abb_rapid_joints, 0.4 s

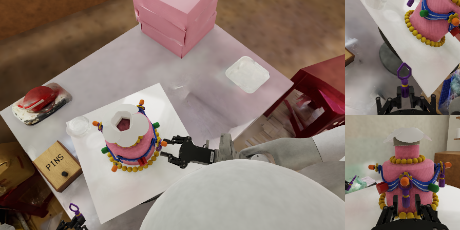R joints 21 71 -84 -128 28 -37 -22, 282 -38 259, 61 78 14, 78 -62 -1, 30. L joints -54 122 103 -129 -81 -4 -37, 227 263 209, 51 -70 -49, -53 -71 46, 14. Camera 108 37 897, 37 -19 -91, -47 -89 0
T_ROB_R: MoveAbsJ [20.5,71.2,-84.3,-128.0,27.6,-37.1,-21.8], vmax, fine, tool0;
T_ROB_R: g_MoveTo 30.4;
T_ROB_L: MoveAbsJ [-53.6,121.9,103.1,-129.1,-81.1,-4.0,-37.3], vmax, fine, tool0;
T_ROB_L: g_MoveTo 13.6;

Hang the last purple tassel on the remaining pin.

T_ROB_R: MoveAbsJ [20.4,71.3,-84.5,-128.1,27.5,-36.9,-21.9], vmax, fine, tool0;
T_ROB_R: g_MoveTo 32.1;
T_ROB_L: MoveAbsJ [-56.1,112.0,111.0,-129.5,-68.9,-30.3,-31.6], vmax, fine, tool0;
T_ROB_L: g_MoveTo 0.0;
